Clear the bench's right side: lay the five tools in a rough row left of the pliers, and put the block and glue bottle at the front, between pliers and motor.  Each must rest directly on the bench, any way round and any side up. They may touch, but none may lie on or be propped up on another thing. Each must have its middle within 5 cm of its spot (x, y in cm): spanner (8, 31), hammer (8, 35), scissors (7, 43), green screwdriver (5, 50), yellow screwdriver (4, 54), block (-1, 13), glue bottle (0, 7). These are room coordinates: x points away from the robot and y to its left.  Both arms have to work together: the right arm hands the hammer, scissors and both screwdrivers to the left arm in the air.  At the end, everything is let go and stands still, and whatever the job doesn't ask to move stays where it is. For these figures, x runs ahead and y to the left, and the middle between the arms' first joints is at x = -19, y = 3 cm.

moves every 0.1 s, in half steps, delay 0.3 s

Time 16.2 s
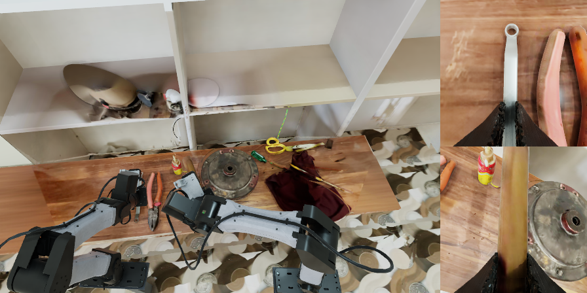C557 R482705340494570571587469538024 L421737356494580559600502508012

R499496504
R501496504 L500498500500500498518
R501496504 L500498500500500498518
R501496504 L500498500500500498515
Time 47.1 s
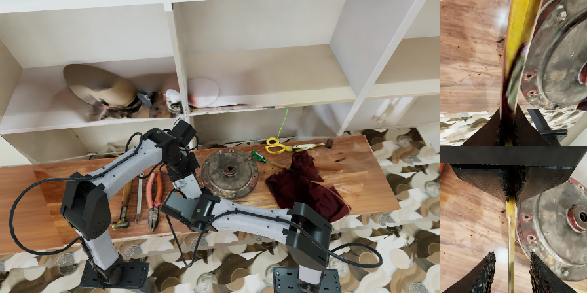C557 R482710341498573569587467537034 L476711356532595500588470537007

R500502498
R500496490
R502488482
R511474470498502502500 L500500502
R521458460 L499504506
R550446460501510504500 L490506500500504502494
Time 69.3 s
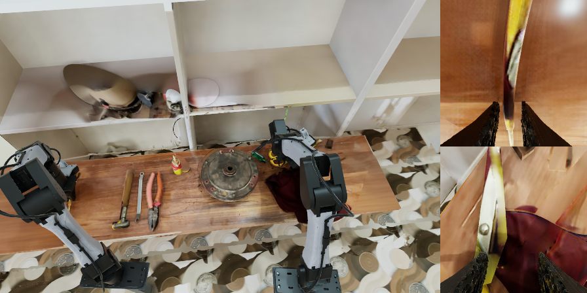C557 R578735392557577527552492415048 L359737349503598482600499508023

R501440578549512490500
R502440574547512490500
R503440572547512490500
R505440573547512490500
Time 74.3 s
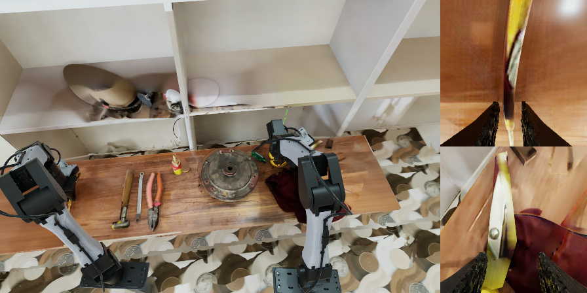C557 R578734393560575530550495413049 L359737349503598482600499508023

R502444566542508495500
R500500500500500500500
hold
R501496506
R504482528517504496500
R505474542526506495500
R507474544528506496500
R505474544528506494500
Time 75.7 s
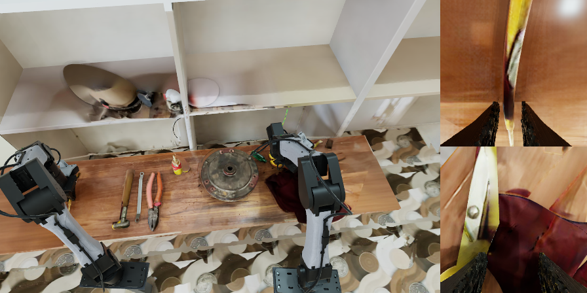C557 R577738386556580520553484416049 L359737349503598482600499508023

R504486529517504498500
R504486529517502498500
R504486529517504498500
R504486529517504498500
R504486529517504498500
R504486529517504498500
R504484529517504498500
R504486529517502498500
R502486529517502498500
R502486529517502498500
R502486527517502498500
R502486527517504498500
R502486529517502498500
R504486528517502498500
R502486527517502498500
R502486527517502498500
R502486527517502498500
R502486529517502498500
R502486527517504498500
R502486527515502497500
R502486527515502497500
R502486527515502497500
R502486527517504498500
R502486527517502498500
R502486527515502497500
R502486527515502497500
R502486527515502497500
R502486527517502498500
R502486527517502498500
R502486527515502497500
R503486525515504497500
R503486525515502497500
R502486527515502497500
R502486527515502497500
R502486527517502498500
R502486527517502498500
R502486527515504497500
R503486525515504497500
R502486527515502497500
R502486527515502497500
R502486527515502497500
R502486527517502498500
R502486527517502498500
R502486527515502497500
R503486525515504497500
R503486525515504497500
R502486527515502497500
R502486527515502497500
R502486527515502497500
R502486527517502498500
R502486527517502498500
R502486527515502497500
R503486525515504497500
R503486525515502497500
R502486527515502497500
R502486527515502497500
R502486527517502498500
R502486527517504498500
R502486527515504497500
R502486527515502497500
R502486527515502497500
R502486527515502497500
R502486527515502497500
R502486527515504497500
R502486527517502498500
R502486527517502498500
R502486527515502497500
R503486525515502497500
R503486525515504497500
R502486527515502497500
R502486527515502497500
R503476533521504496500
R504464540525504497500
R504436556538506496500
R507408569550508495500
R509380582565512492500
R511354590578516490500
R511352588580518489500
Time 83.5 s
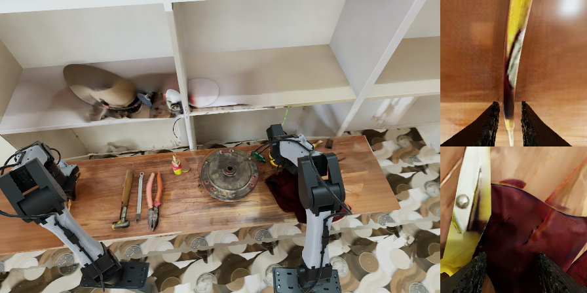C557 R577739385556581519553482417049 L359737349503598482600499508023

R511362582578518489500
R505400571559514492500
R499430559544508497500
R494446548533504499500
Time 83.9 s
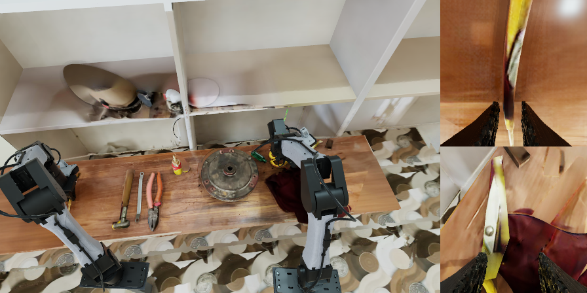C557 R578729392559574531549497413049 L359737349503598482600499508023

R492454545529502500500
R493454543527502500500
R493454541527502500500
R493454541527504500500
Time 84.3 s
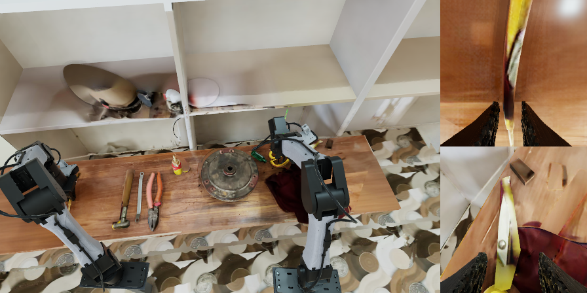C557 R579727395561570536548504412049 L359737349503598482600499508023

R493454541527504500500
R493454541527502500500
R493456539525502499500
R494458538525502499500
R494458538525504499500
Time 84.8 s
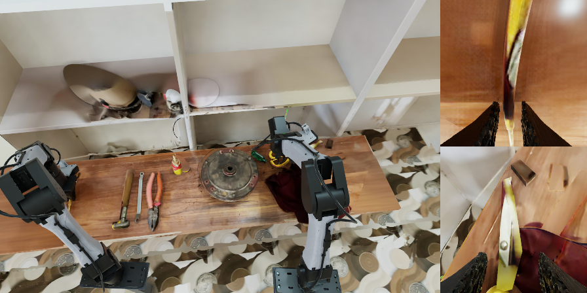C557 R579726395561570537548505412049 L359737349503598482600499508023

R494458538525504499500
R494458538525502499500
R494458538525502499500
R494458538525502499500
R494458538525504499500
R494458538525504499500
R494458538525504499500
R500500500500500500500
hold
hold
hold
hold
R499498504
hold
R500500500
R500502498498500500500
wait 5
R499500514504502499500
R498498526508502500500
R497496551517504498500
R495488569525506497500
R497482571529508496500
R498478567529508496500
R500476545523506497500
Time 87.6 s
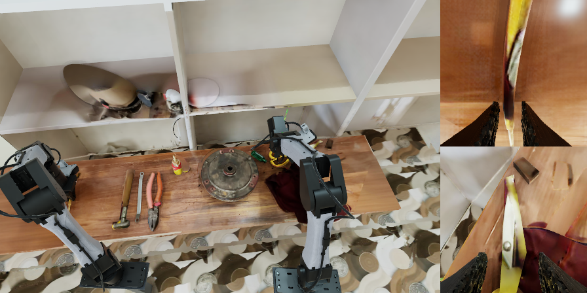C557 R578728398561570537548504412049 L359737349503598482600499508023

R501476533519506496500
R503484513511504496500
R503494503505504497500
R504506493497502497500
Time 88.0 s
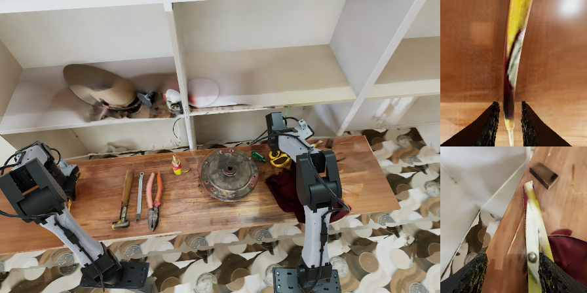C557 R578729405562568540546510412049 L359737349503598482600499508023

R504516482490502498500
R504514482490502498500
R503512486494502499500
R502510492
R503508495
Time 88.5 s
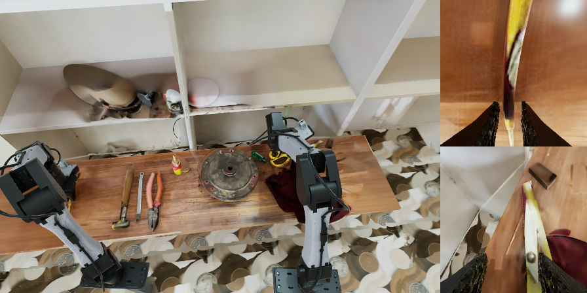C557 R578729404562568539546509412049 L359737349503598482600499508023

R501508494
R503508495
R503508495
R503508495
R501508494
R501508494
R503508495
R503508495
R503508495
R504514493497500497507
R505522489495500497507
R505538485491500496500
R506552483489502495500
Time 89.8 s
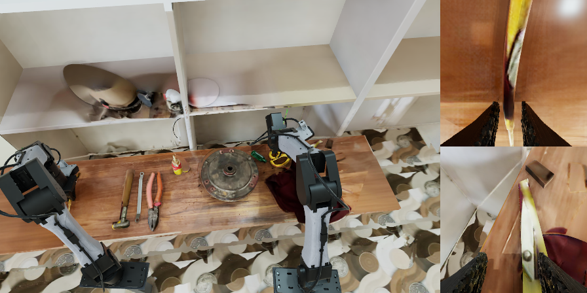C557 R578729403562568538546508411051 L359737349503598482600499508024

R506560483487502495500
R506560483487502495500
R505546487491500496500
R505534489493500496500
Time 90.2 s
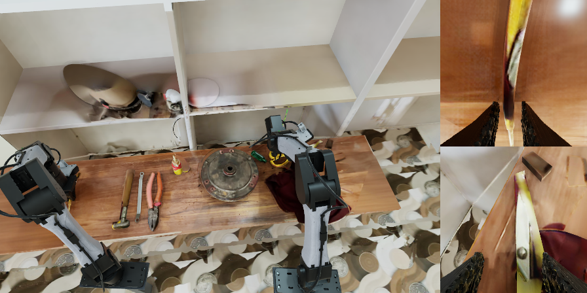C557 R578734402563569535546503411055 L359737349503598482600499508024

R503518495
R503518495
R503518495497500497460
R503518495497500497460
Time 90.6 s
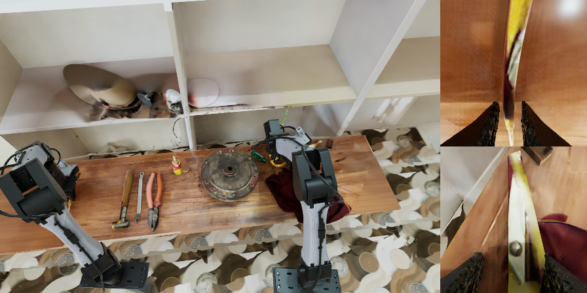C557 R578740400564570532546499411055 L359737349503598482600499508024

R504516493497500497462
R504518493496500499474
R504518491494500499474
R504518491494500499474
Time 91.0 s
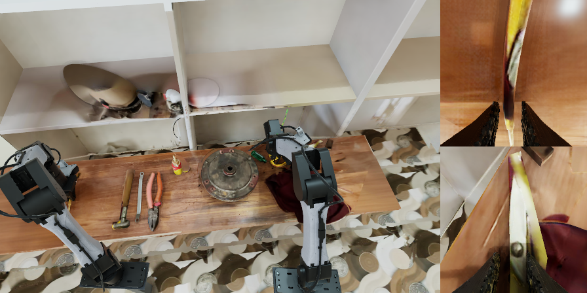C557 R578740401564570532546499411026 L359737349503598482600499508024

R503508495498500500490
R502500498
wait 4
R502494502
R502490502
R501474504
R501460506
R499436504500498500490
R498416502504494499490
R497396487510490500490
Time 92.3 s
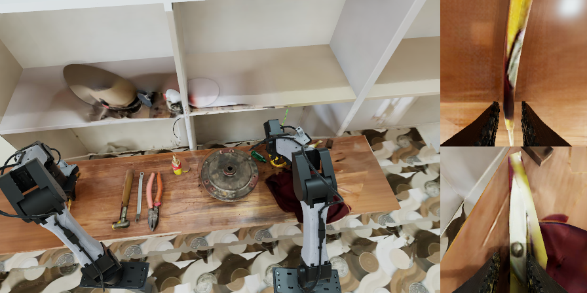C557 R578739400564570531546498411026 L359737349503598482600499508024

R496372479516486501490
R497362469524482501490
R496370464529480500490
R494412464522480501490
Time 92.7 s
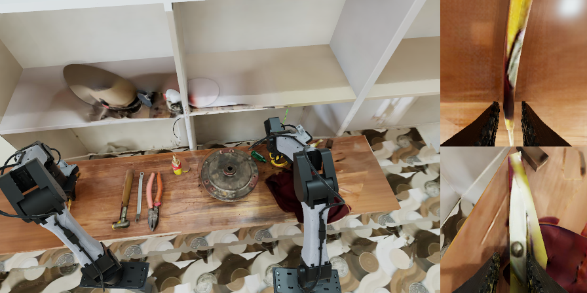C557 R578735399563571531548495412026 L359737349503598482600499508024

R492442472516482500490
R489476483508486502490
R488494489502490500490
R489494495502492502490
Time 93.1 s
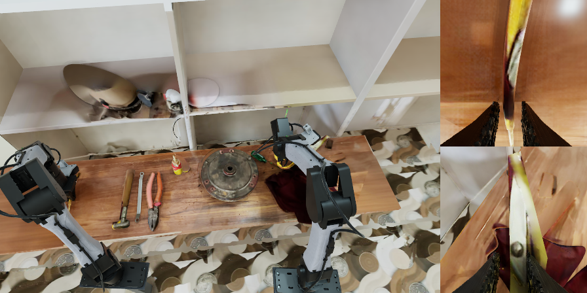C557 R579721390561569539554500416026 L359737349503598482600499508024

R490492500502494502490
R489488502504494501490
R491486502506496501490
R491486502506496501490
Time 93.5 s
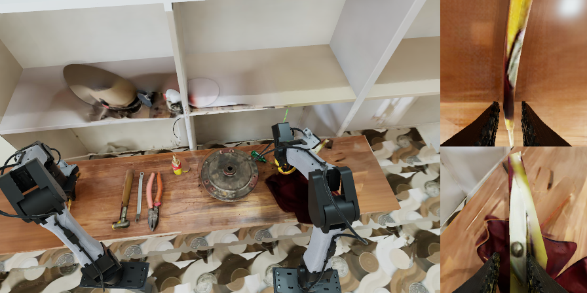C557 R579723387560571538557496418026 L359737349503598482600499508024

R491486502506496501490
R491486502506496501490
R491484502506496501490
R491484502506496499490
R493484503506496499490
R493484503506496499490
R493484503506496499490
R493482505508498500490
R493482505508498502490
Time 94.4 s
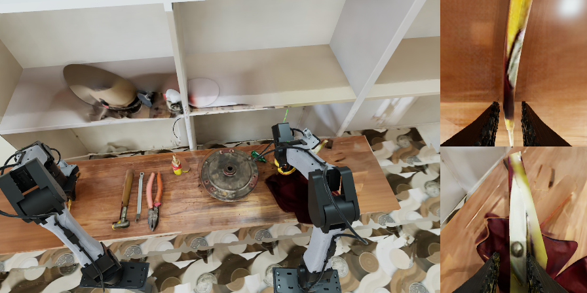C557 R579724386559571538558496418026 L359737349503598482600499508024

R493482505508498502490
R490474498508496502490 L500490498
R488466491508494502490 L501480496
R481446475508488500490 L508458493
R474424460508482500490 L512434490
R458400442513474499490 L530410492502498498506
R444390430513468499490 L549396492503496497506
